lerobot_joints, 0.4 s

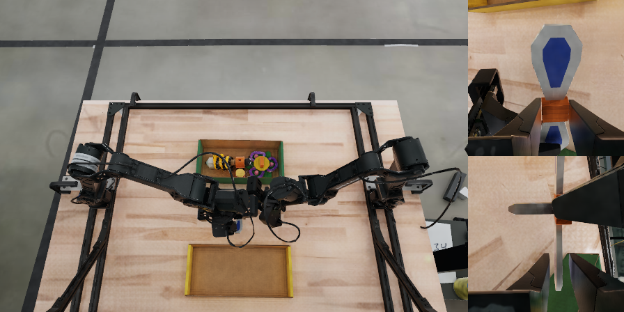R joints 6 105 41 33 5 -72, -25 -10 79, 1 86 -51, 26 49 83, 15. L joints -9 111 78 -29 -4 83, -66 5 92, -1 -47 -89, 3 88 -47, 20. Camera -301 6 1047, 41 1 -91, 0 -100 -1
{"right_j1.pos": 5.7, "right_j2.pos": 105.4, "right_j3.pos": 40.7, "right_j4.pos": 32.9, "right_j5.pos": 5.2, "right_j6.pos": -72.3, "right_grip.pos": 19, "left_j1.pos": -9.0, "left_j2.pos": 111.4, "left_j3.pos": 77.9, "left_j4.pos": -29.4, "left_j5.pos": -3.8, "left_j6.pos": 83.0, "left_grip.pos": 25}

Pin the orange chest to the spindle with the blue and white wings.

{"right_j1.pos": 6.2, "right_j2.pos": 99.5, "right_j3.pos": 37.0, "right_j4.pos": 30.7, "right_j5.pos": 5.5, "right_j6.pos": -72.0, "right_grip.pos": 68, "left_j1.pos": -9.0, "left_j2.pos": 111.4, "left_j3.pos": 77.9, "left_j4.pos": -29.4, "left_j5.pos": -3.8, "left_j6.pos": 83.0, "left_grip.pos": 0}
